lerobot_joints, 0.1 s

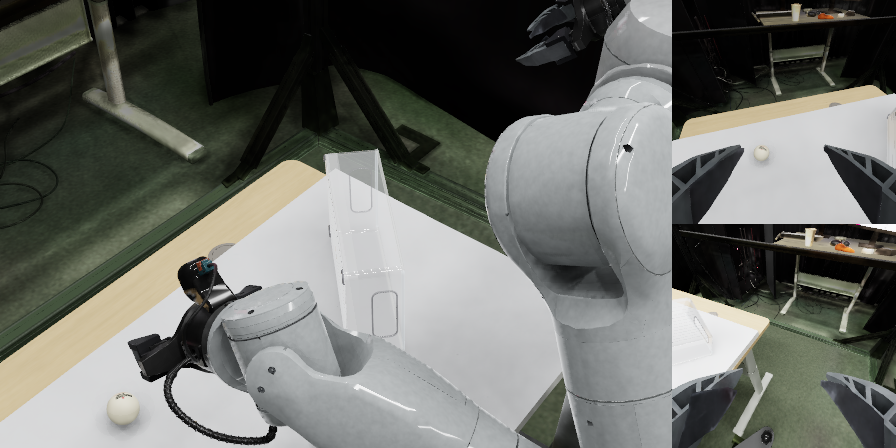R joints -111 -66 139 -115 -2 38 71, 355 -409 229, 75 30 -59, 38 -92 1, 79. L joints 119 -77 -123 -133 1 48 -47, 358 309 214, 78 -21 -59, -26 -96 -1, 79. Camera -180 710 931, 48 -58 -66, -77 -63 0
{"right_j1.pos": -111.1, "right_j2.pos": -66.4, "right_j3.pos": 138.6, "right_j4.pos": -114.7, "right_j5.pos": -2.2, "right_j6.pos": 37.9, "right_j7.pos": 71.0, "right_grip.pos": 100, "left_j1.pos": 118.6, "left_j2.pos": -76.9, "left_j3.pos": -123.1, "left_j4.pos": -132.6, "left_j5.pos": 0.6, "left_j6.pos": 48.2, "left_j7.pos": -46.7, "left_grip.pos": 100}

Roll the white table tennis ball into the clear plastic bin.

{"right_j1.pos": -111.4, "right_j2.pos": -67.7, "right_j3.pos": 138.6, "right_j4.pos": -115.1, "right_j5.pos": -2.0, "right_j6.pos": 35.3, "right_j7.pos": 70.7, "right_grip.pos": 70, "left_j1.pos": 118.6, "left_j2.pos": -76.9, "left_j3.pos": -123.1, "left_j4.pos": -132.6, "left_j5.pos": 0.6, "left_j6.pos": 48.2, "left_j7.pos": -46.7, "left_grip.pos": 100}
